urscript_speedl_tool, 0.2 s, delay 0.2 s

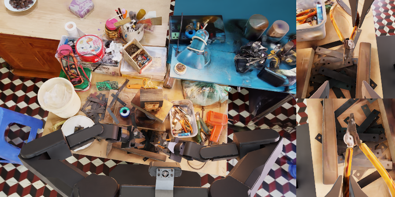R 93 1140 171, -55 82 16, 31 2 95, 7. L -25 1115 206, 77 63 -9, -11 0 -99, 37. Camera 1267, 0 93 35, 100 -1 0

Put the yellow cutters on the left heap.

speedl(in_tool([0.007, -0.006, 0.005, 0.02, 0.02, -0.05]), a=5) # right
rq_move(255) # right
speedl(in_tool([0.011, 0.002, 0.007, -0.01, -0.02, 0.05]), a=5) # left
rq_move(159) # left
